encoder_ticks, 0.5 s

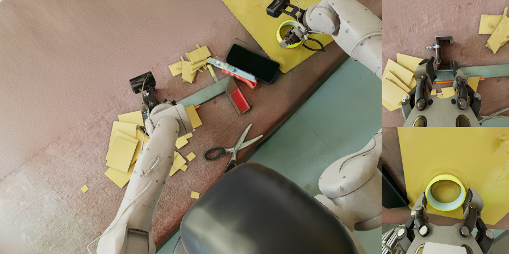R joints -67 -12 65 -79 -14 -14 61, 394 -559 15, 26 4 -96, 17 -99 0, 90. L joints 35 -94 -29 -73 59 44 -73, 481 -86 26, 45 -12 -88, -26 -97 0, 40. Camera 194 25 1173, 15 -12 -98, -64 -77 0
1287,1915,2784,1154,1887,1885,2746,90,2450,976,1722,1220,2724,2550,1219,40

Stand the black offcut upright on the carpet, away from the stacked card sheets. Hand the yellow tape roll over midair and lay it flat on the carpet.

1282,1998,2827,1031,2082,1949,2820,72,2445,1173,1680,976,2678,2462,1117,23
